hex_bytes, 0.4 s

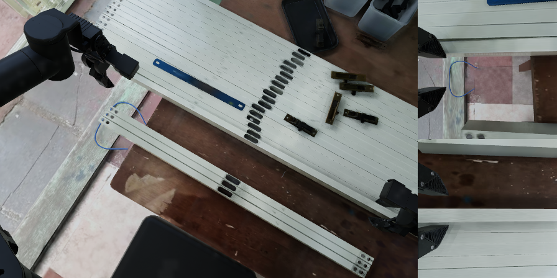R 452 871 24, -16 98 8, 50 1 86, 45. L -285 891 417, 1 100 1, -50 2 -87, 44. Camera 934, 0 97 24, 100 0 0

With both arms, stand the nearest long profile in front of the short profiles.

7FF80381C7F6800800FFF80080080080080080096D
